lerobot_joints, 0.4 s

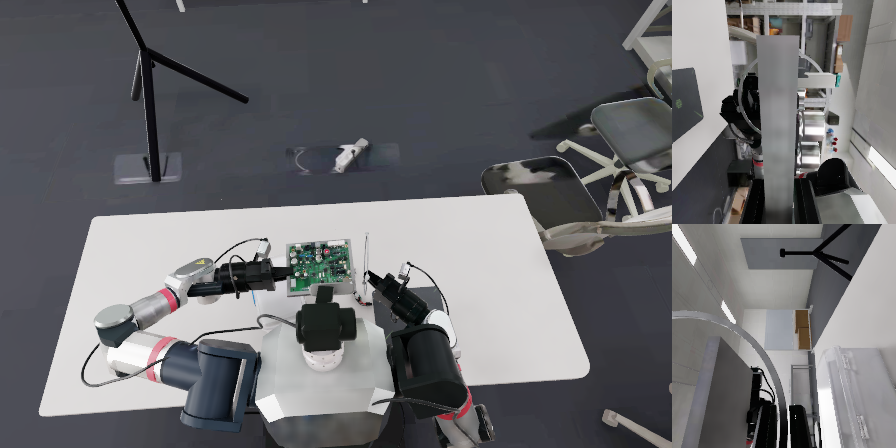R joints 11 -22 -3 -121 65 -40 83, 300 -135 242, 70 72 1, 1 0 -100, 6. L joints -43 78 -50 -108 4 -51 -53, 287 94 324, 2 -100 0, 0 0 100, 15. Camera -134 -23 1327, 50 -2 -87, -6 -100 -1
{"right_j1.pos": 11.3, "right_j2.pos": -22.0, "right_j3.pos": -2.6, "right_j4.pos": -121.2, "right_j5.pos": 64.9, "right_j6.pos": -40.3, "right_j7.pos": 83.4, "right_grip.pos": 7, "left_j1.pos": -42.6, "left_j2.pos": 78.4, "left_j3.pos": -50.4, "left_j4.pos": -108.1, "left_j5.pos": 3.6, "left_j6.pos": -50.9, "left_j7.pos": -52.8, "left_grip.pos": 18}

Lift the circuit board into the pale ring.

{"right_j1.pos": 10.9, "right_j2.pos": -21.5, "right_j3.pos": -0.4, "right_j4.pos": -121.9, "right_j5.pos": 67.2, "right_j6.pos": -38.5, "right_j7.pos": 84.0, "right_grip.pos": 0, "left_j1.pos": -42.8, "left_j2.pos": 78.4, "left_j3.pos": -50.4, "left_j4.pos": -108.3, "left_j5.pos": 3.6, "left_j6.pos": -51.0, "left_j7.pos": -52.9, "left_grip.pos": 0}
